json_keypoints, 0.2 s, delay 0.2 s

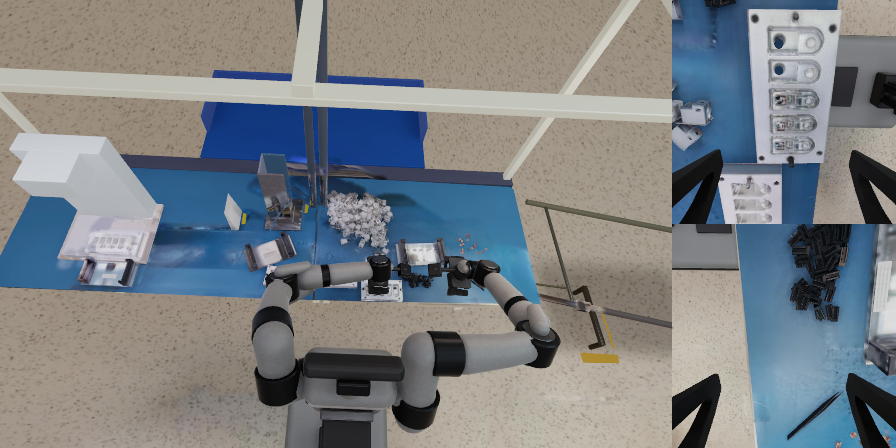R 381 -350 106, 1 15 -99, 100 3 1, 89. L 372 -104 89, -2 -9 -100, -100 -5 2, 89. Camera -99 39 1352, 48 1 -88, 6 -100 2
{"right": {"points": [379.6, -367.7, 224.9, 326.2, -352.0, 105.5, 434.9, -348.3, 106.9]}, "left": {"points": [374.5, -92.6, 208.0, 317.8, -106.4, 89.9, 426.3, -101.0, 87.2]}}

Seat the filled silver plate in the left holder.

{"right": {"points": [380.4, -394.9, 229.4, 324.3, -380.6, 110.8, 434.3, -377.7, 110.1]}, "left": {"points": [371.6, -108.4, 200.4, 315.7, -121.8, 81.6, 425.6, -116.9, 80.3]}}
